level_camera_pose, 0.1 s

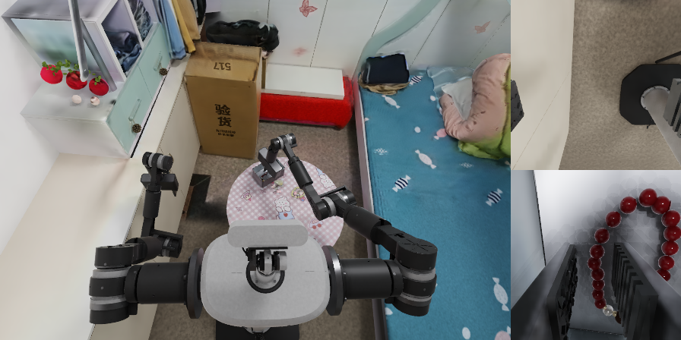R 73 1268 763, -7 99 11, 59 14 -80, 20. L -414 1202 601, -1 100 -3, 100 1 1, 80. Camera 1293, 1 85 52, 100 -1 0
R518817441493599511559514420020 L397801400499600497600501501080

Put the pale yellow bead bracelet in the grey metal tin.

R518818441492599512559514420018 L396800401499600497600501501080
